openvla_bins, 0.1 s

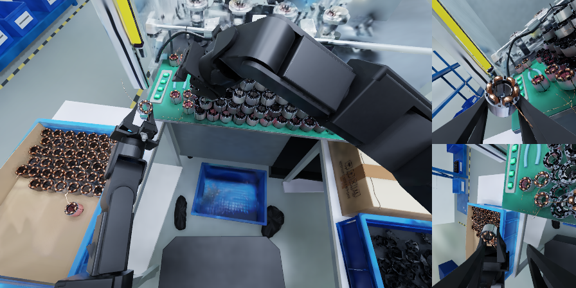R -70 -140 445, -66 6 75, 72 34 60, 51. L -190 -88 502, 10 -91 39, 78 31 54, 36. Base. Camera 717, 0 -50 -87

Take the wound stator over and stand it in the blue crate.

137 124 122 133 123 126 134 117 134 128 125 130 120 0 128 128 128
